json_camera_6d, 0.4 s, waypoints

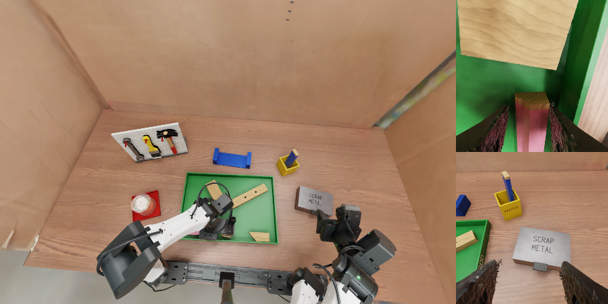R 344 210 657, 8 -44 89, 99 10 -4, 58. L -74 326 798, 0 58 81, -5 81 -58, 41. Camera 881, 1 -48 -87
{"right": {"position": [0.344, 0.210, 0.657], "rotation": [0.069, -0.891, -0.448, 0.994, 0.097, -0.041], "gripper": 0.058}, "left": {"position": [-0.074, 0.326, 0.798], "rotation": [0.999, 0.041, -0.025, -0.048, 0.810, -0.584], "gripper": 0.041}}

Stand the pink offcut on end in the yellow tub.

{"right": {"position": [0.344, 0.210, 0.657], "rotation": [0.069, -0.891, -0.448, 0.994, 0.098, -0.042], "gripper": 0.059}, "left": {"position": [-0.072, 0.329, 0.799], "rotation": [0.999, 0.049, -0.022, -0.052, 0.797, -0.602], "gripper": 0.041}}
